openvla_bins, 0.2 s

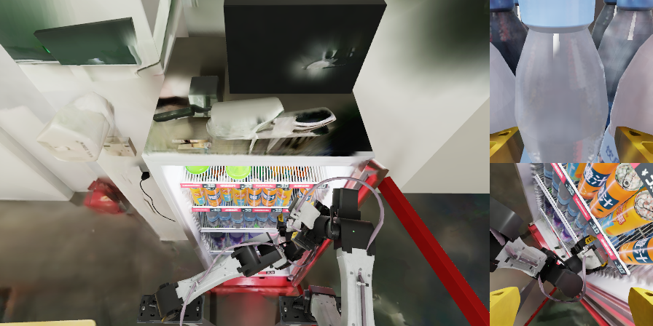R 173 179 788, -37 11 92, 53 -79 30, 76. L 199 236 1178, 1 -74 67, 100 0 -2, 62. Camera 1448, -1 -57 -82

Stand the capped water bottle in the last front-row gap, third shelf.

128 128 128 128 128 128 207 128 135 123 127 127 129 192
